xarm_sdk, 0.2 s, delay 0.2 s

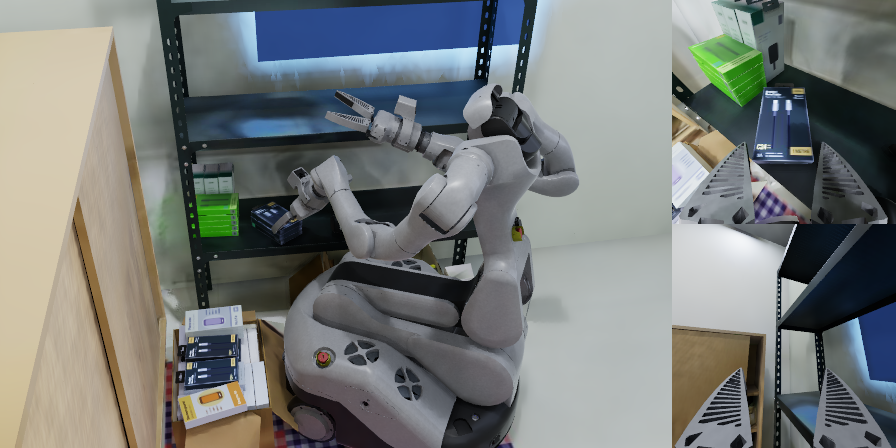R 415 -130 914, 92 18 34, 19 -98 0, 119. L 593 -189 458, 56 -25 -79, -41 -91 0, 108. Camera -219 1467 1710, 30 -77 -56, -93 -37 0
right.set_servo_cartesian([415.4, -130.0, 914.0, 0.2, -70.3, -169.2])
right.set_gripper_position(840)
left.set_servo_cartesian([592.6, -188.8, 458.5, -179.7, -38.1, -24.7])
left.set_gripper_position(764)

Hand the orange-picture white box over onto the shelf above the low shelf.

right.set_servo_cartesian([415.5, -130.0, 913.9, 0.2, -70.3, -169.3])
right.set_gripper_position(846)
left.set_servo_cartesian([586.9, -185.3, 467.0, -179.7, -39.1, -24.7])
left.set_gripper_position(795)
